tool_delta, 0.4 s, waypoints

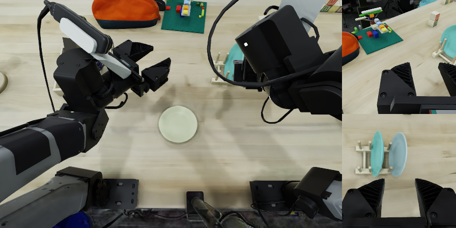R 212 366 264, 24 68 69, 97 -23 -11, 52. L -39 378 307, 64 20 74, 75 -1 -66, 52. Camera 530, -1 93 36, 100 1 0

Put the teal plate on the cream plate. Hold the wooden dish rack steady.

R522445512481457506486 L468556616439498513484
